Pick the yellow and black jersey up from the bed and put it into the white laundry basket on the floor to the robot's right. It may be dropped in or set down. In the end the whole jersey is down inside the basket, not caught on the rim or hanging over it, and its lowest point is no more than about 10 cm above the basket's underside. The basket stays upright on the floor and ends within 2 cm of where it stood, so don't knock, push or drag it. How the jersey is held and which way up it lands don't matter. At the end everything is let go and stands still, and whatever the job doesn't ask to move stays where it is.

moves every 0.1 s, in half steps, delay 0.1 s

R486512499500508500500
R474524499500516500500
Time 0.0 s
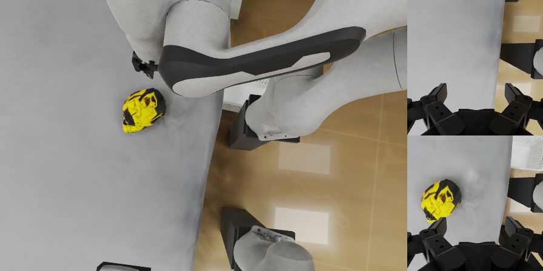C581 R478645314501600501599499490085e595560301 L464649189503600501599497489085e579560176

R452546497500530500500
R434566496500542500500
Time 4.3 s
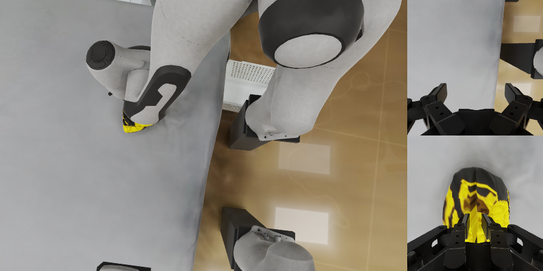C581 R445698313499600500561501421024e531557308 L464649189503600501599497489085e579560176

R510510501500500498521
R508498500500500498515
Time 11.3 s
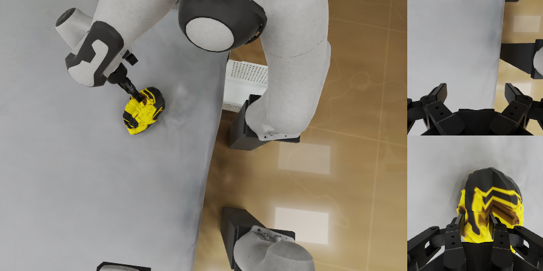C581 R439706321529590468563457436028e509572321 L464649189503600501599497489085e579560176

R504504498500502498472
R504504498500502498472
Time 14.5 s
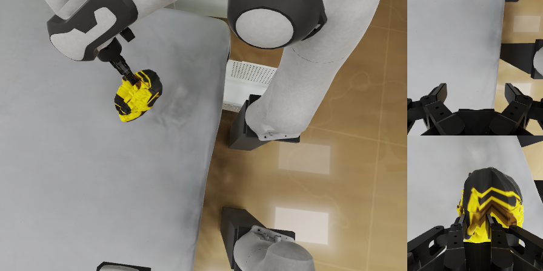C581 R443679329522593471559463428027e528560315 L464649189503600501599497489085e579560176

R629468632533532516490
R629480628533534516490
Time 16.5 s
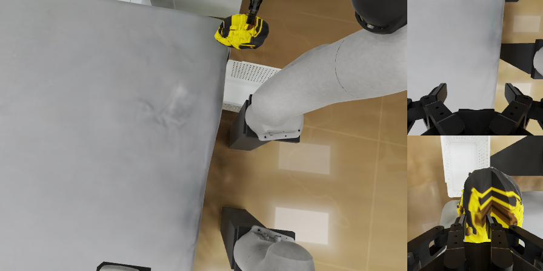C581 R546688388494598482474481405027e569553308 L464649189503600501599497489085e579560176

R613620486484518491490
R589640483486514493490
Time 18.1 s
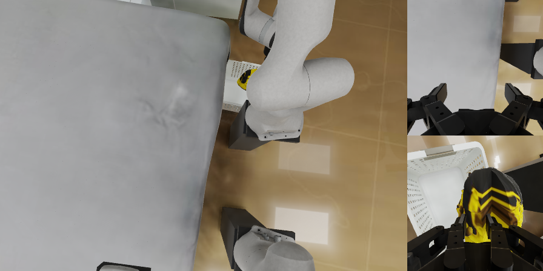C581 R576764370497593463452466419027e550599377 L464649189503600501599497489085e579560176

R486510527504500506490
R485506525504500508490
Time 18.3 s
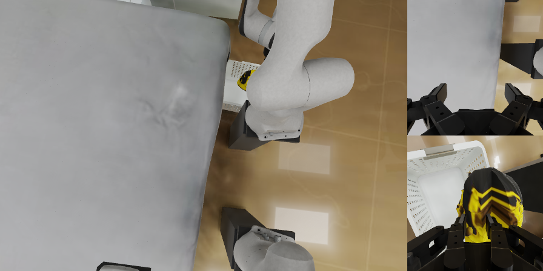C581 R576766371497593463452466419027e551600378 L464649189503600501599497489085e579560176

R485506523504500508490
R487504517502500506490
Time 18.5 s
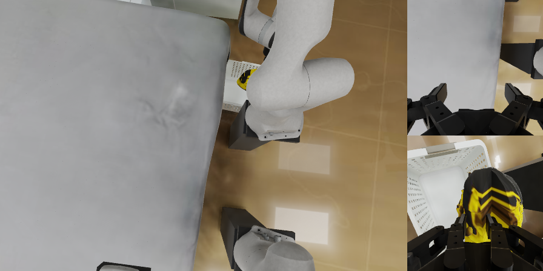C581 R576766372496593464453467418027e551600378 L464649189503600501599497489085e579560176

R491504512
R494502504
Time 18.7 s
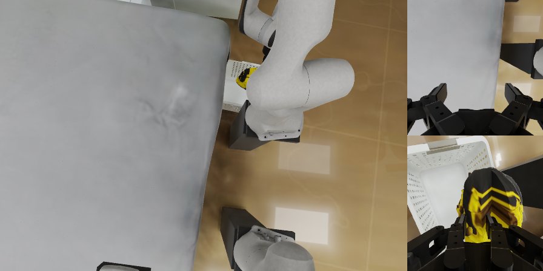C581 R575766374495594465453467418027e552600378 L464649189503600501599497489085e579560176

R494502498
R496500496
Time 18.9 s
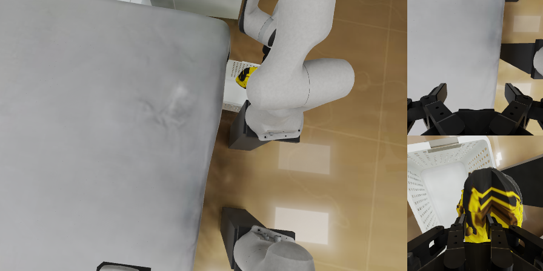C581 R575766374495594465453467418027e552600378 L464649189503600501599497489085e579560176

R498500496
hold
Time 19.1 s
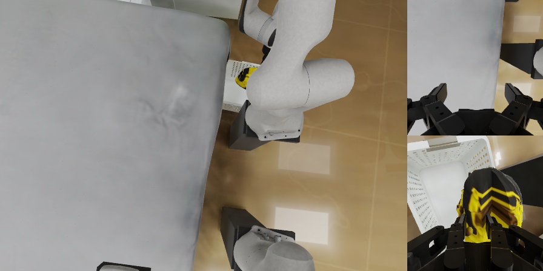C581 R574766374494593465453466418027e552600378 L464649189503600501599497489085e579560176

hold
hold
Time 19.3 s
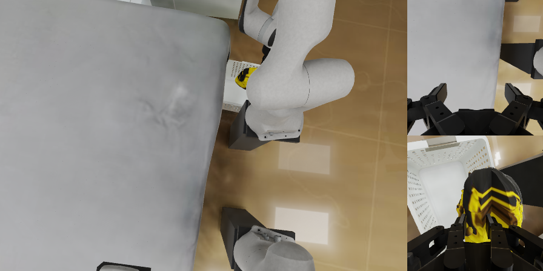C581 R574766374494593465453466418027e552600378 L464649189503600501599497489085e579560176

hold
R502500500500500500514
R502500500500500500508
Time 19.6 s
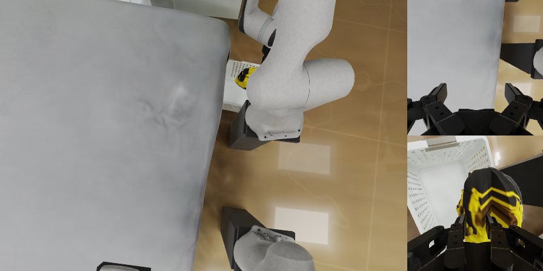C581 R574766374494593464453466418027e552600378 L464649189503600501599497489085e579560176

R502498500500500500524
R502496500500500500518
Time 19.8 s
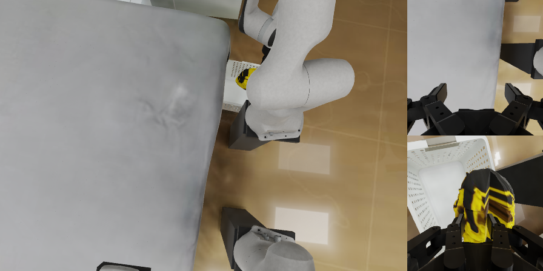C581 R574766374494593464453466418036e552600378 L464649189503600501599497489085e579560176

R504484506500500500530
R503472510500498500521
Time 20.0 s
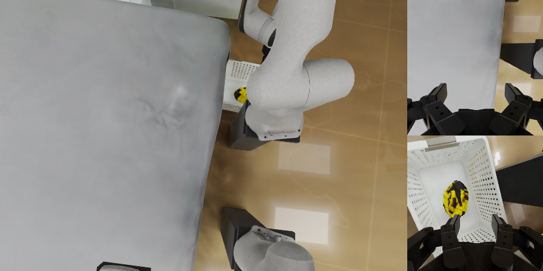C581 R574766374494593464453466418051e552600378 L464649189503600501599497489085e579560176

R505450520500498500530
R503428526500498500521
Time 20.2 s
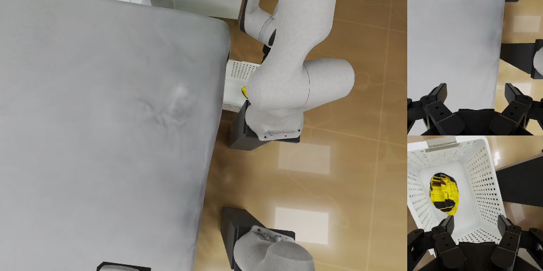C581 R575765374493593464453465419068e552600378 L464649189503600501599497489085e579560176

R500412532500498498513
R498402530
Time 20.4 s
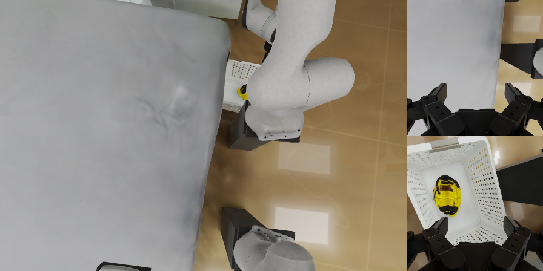C581 R576761378493593465454465418085e550596376 L464649189503600501599497489085e579560176

R497408520
R495416510
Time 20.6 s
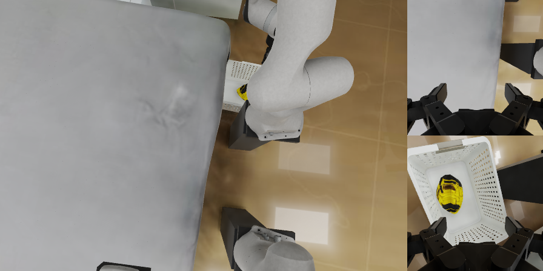C581 R576756381493593465454466418085e549592374 L464649189503600501599497489085e579560176

R494440496
R495462488
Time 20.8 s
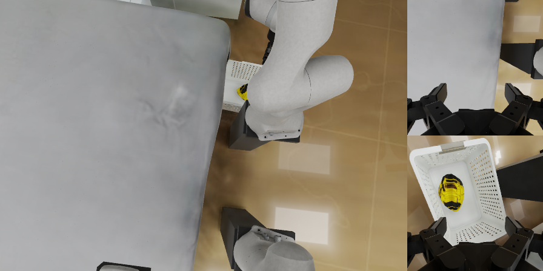C581 R576751383493594466454466418085e548588371 L464649189503600501599497489085e579560176

R497478484
R499486484
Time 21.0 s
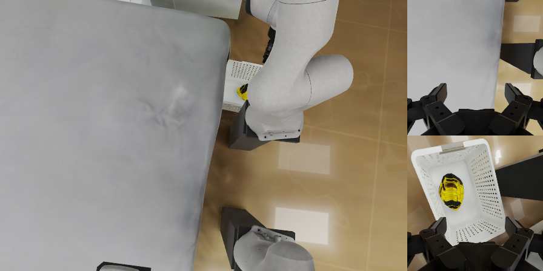C581 R576749383492594466454466418085e548586370 L464649189503600501599497489085e579560176

R499488486
R499488488
